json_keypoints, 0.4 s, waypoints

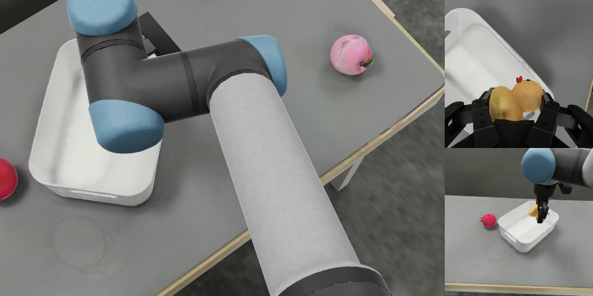R 378 -314 181, 0 1 -100, -85 53 1, 56. Camera 110 10 1038, 13 -35 -93, -94 -35 0
{"arm": {"points": [378.3, -314.8, 300.7, 410.3, -333.8, 180.5, 346.0, -293.9, 180.9]}}

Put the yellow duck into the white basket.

{"arm": {"points": [454.5, -334.0, 158.9, 469.5, -342.5, 38.8, 439.1, -323.6, 39.0]}}
